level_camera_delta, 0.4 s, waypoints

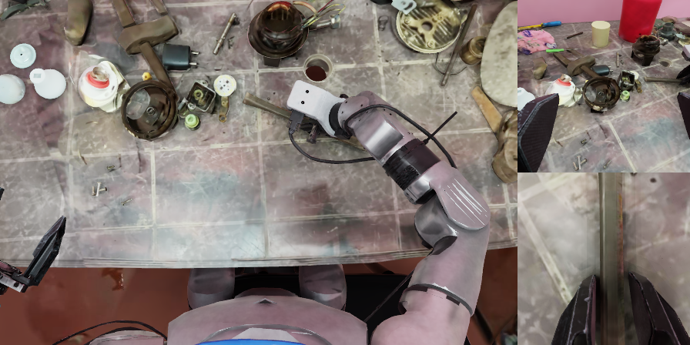R 81 686 184, -45 87 18, 39 1 92, 21. L -277 439 10, 38 27 88, 92 -5 -39, 82. Camera 701, -1 99 12, 100 1 0

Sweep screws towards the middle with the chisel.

R505486499500502500479
